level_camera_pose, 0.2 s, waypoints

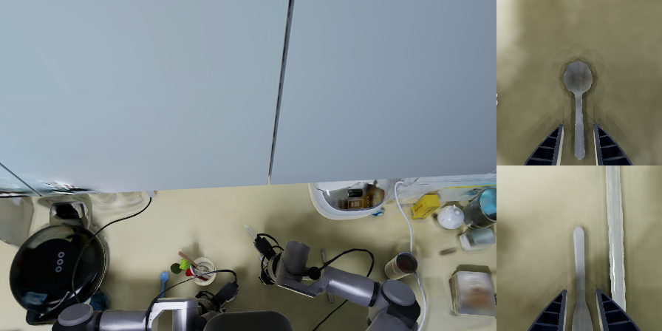R 81 1285 266, -15 97 20, 80 0 60, 24. L -91 1285 147, 25 94 24, 69 0 -72, 26. Camera 1315, 0 89 46, 100 0 0
R520821316485597520580500560024 L477821287525594524569500428026

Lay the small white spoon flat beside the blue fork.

L478821287525594523569500427026
